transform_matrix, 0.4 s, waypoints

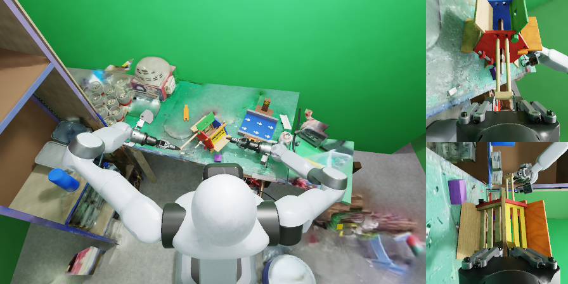R 517 -74 95, 33 95 0, 0 0 100, 6. L 442 193 124, -12 -90 -42, -35 -36 87, 31. Camera -128 30 1247, 48 -2 -88, -2 -100 1
right matrix: -0.945 0.002 0.326 0.517 0.326 0.000 0.945 -0.074 0.002 1.000 0.000 0.095; gripper: 0.006
left matrix: 0.930 -0.346 -0.123 0.442 -0.253 -0.359 -0.898 0.193 0.267 0.867 -0.421 0.124; gripper: 0.031

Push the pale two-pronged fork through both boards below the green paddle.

right matrix: -0.945 0.003 0.326 0.518 0.326 -0.002 0.945 -0.074 0.003 1.000 0.001 0.095; gripper: 0.000
left matrix: 0.930 -0.341 -0.137 0.449 -0.263 -0.355 -0.897 0.193 0.257 0.870 -0.420 0.126; gripper: 0.018
